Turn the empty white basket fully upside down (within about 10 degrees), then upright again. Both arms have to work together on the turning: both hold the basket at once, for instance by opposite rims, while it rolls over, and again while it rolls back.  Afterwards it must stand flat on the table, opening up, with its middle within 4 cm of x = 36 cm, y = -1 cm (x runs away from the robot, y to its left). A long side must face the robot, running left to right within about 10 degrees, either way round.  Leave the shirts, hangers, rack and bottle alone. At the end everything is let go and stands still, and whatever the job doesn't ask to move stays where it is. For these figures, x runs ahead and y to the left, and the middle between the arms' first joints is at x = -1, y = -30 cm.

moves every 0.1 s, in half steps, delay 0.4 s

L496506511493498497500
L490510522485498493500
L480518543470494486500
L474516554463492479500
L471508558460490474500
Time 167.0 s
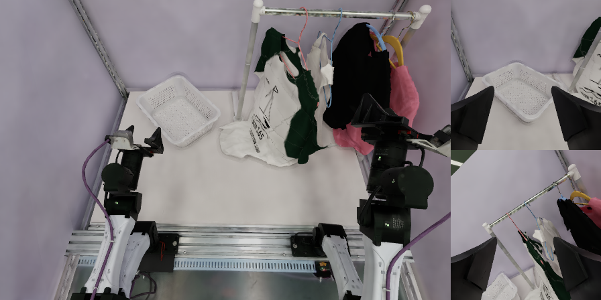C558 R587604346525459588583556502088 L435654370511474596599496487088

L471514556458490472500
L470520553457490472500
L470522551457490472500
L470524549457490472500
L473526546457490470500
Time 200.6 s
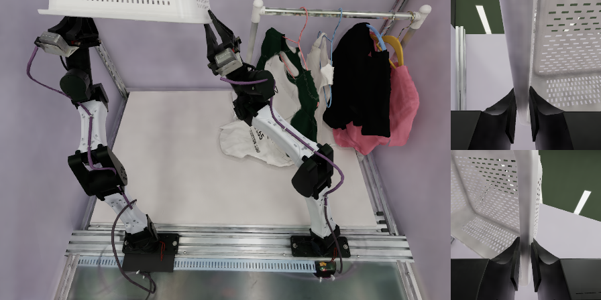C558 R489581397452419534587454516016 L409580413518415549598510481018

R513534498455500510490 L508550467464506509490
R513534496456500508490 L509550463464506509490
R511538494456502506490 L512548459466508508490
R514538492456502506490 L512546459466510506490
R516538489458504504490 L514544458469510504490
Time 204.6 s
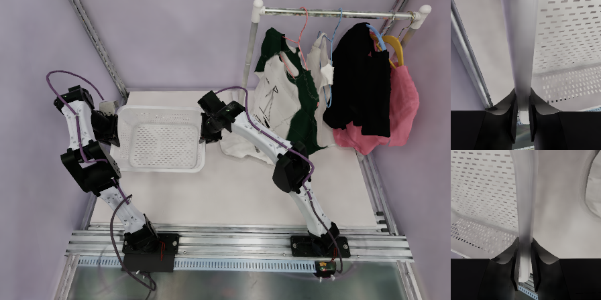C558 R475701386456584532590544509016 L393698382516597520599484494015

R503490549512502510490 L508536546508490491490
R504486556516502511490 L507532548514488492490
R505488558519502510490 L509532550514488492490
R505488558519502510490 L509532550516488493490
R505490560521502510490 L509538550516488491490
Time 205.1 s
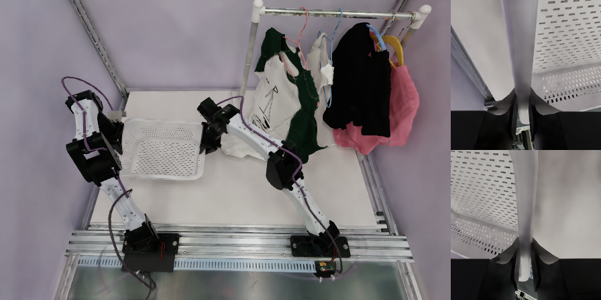C558 R474712380457589514590543497016 L392708379516599499599484495015

R505492562522502510490 L509538550516488491490
R504492564524502511490 L509540550518486491490
R506488566525502509490 L510538553518486491490
R508492569527504507490 L511542551518486489490
R509496569528504505490 L511544549518484489490
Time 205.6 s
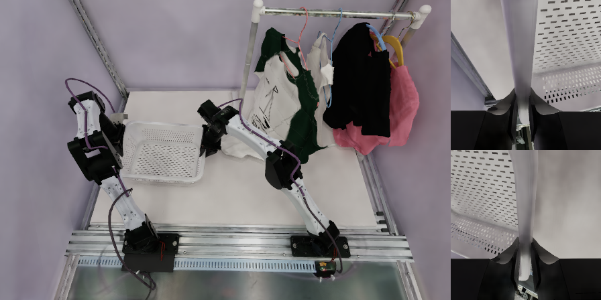C558 R474715379457590509590543495016 L392711378516599495599484495015

R509496569529504506490 L511542549516484489490
R509494571529504506490 L514538547516484489490
R511494571530504504490 L515532548516484489490
R511494571530504502490 L515532548516484489490
R511494571530504502490 L515532548516482489490
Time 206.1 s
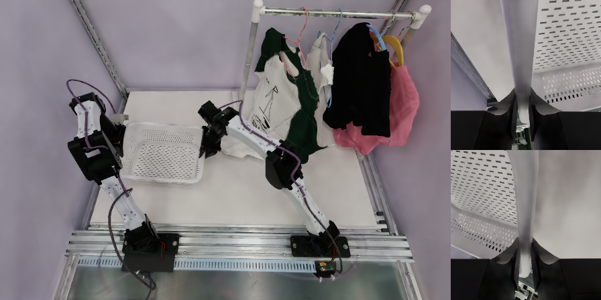C558 R473715378455589507589545494016 L391712379515599496599485493015

R511494571530504502490 L515532548516482489490
R511494571530504502490 L515532548516484489490
R511494571530504502490 L515530548516484491490
R511494571530504502529 L515530548516484491530
R511494569530504502529 L515530548516484491530
R513494572530504502526 L515528548516484489527
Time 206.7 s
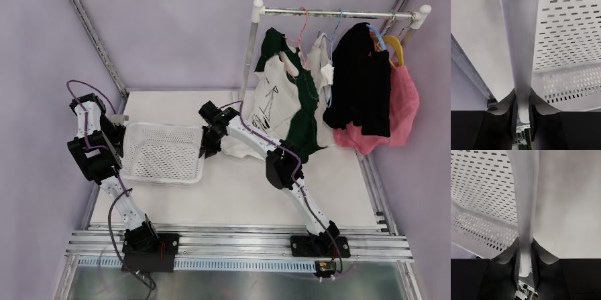C558 R473715378454588506588547494016 L391713379515599496599485493015

R509486573530504504500 L510518547518484491500
R503476570531504506500 L500508541517486495500
R498476557527502507500 L496500532514490499500
R493476539521498506500 L494498521510494500500
R503454515515498507522 L487470506510496502522
R517432497509498506522 L480444496510496502522
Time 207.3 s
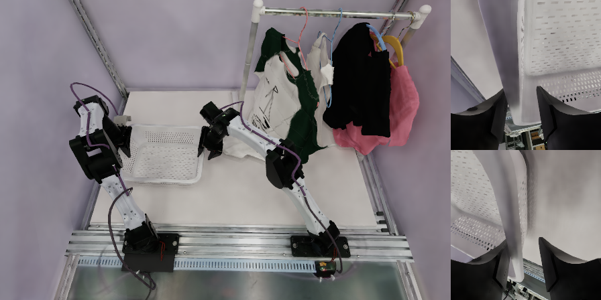C558 R475718381456589509589545493043 L393717382519598498598480496043

R536398482505498505516 L474402487514498503516
R552364473505500507500 L467364480518496503500
R544376470503500507500 L474382475514498503500
R530408471 L487414471510502502500
R516452470 L501448472502506500500
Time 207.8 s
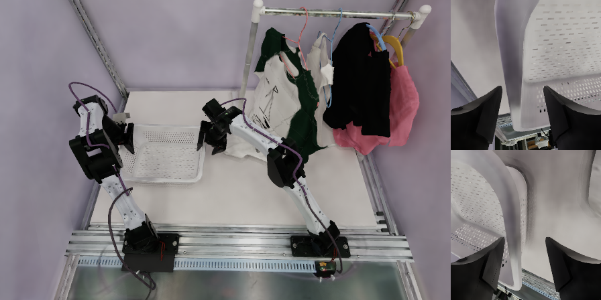C558 R476717386456588517589545497064 L394716385521598504598479499065

R507486471492496499500 L502468478502508502500
R507492473490498498500 L501472484502508502500
R504490476492498499500 L498472487503506505500
R502488480494498501500 L498472489503506505500
R499486486 L497474493505504505500
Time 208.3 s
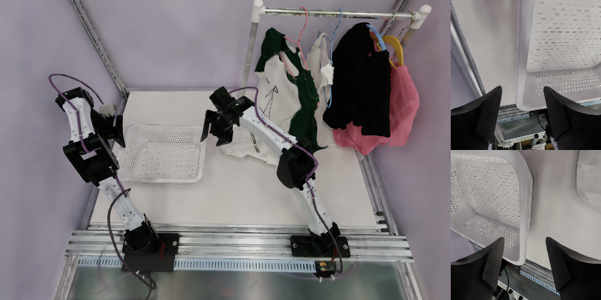C558 R482701386453585522588548499065 L390704384521597511598479502065

R496484491 L496480497505502505500
R495484495 L496492499
R496484497 L496502501
R496484499 L496508501
R498486500 L496508501
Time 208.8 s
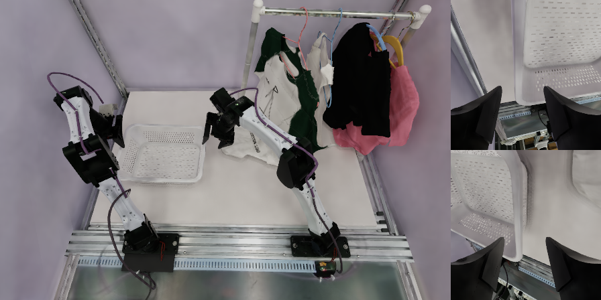C558 R483702384455587519589546498065 L390701382521597511598479499065

R498492502 L496508501
R500496502 L496508501
L498508502
R498504502 L498508502
R498504502 L498508502
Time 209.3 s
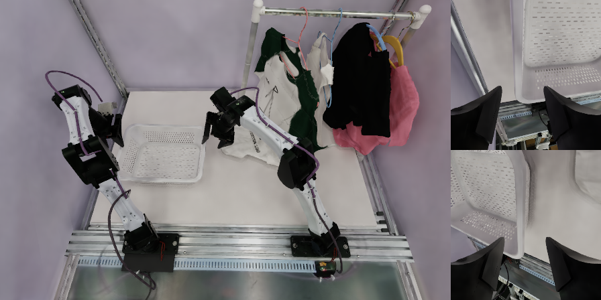C558 R483700383454587518588547498065 L390699382520597512598480498065

R498504502 L500508502
R499504504 L500508500
R499504504 L500506500
R499502504 L500506500
L500506500
L500506500
L500504500
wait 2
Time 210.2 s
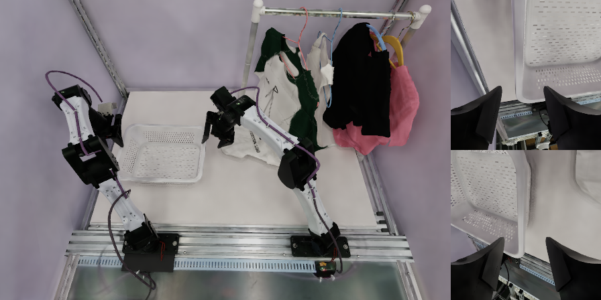C558 R483700383454587519588548498065 L390699382519597512598481498065

hold
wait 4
R500504500
R500506500
R500506500
R500506500
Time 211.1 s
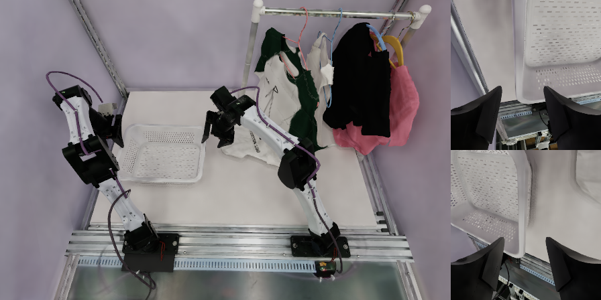C558 R483699384453586519588548498065 L390700382520597511598480498065

R500506500
R500506500
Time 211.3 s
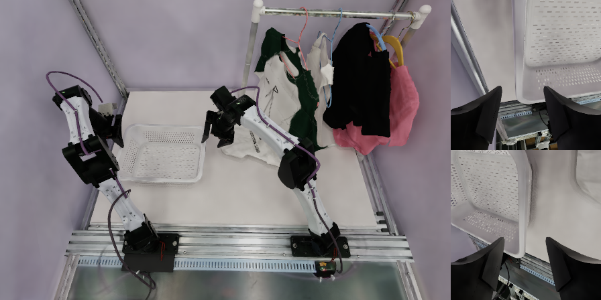C558 R483699384453586519588548498065 L390700382520597511598480498065

done
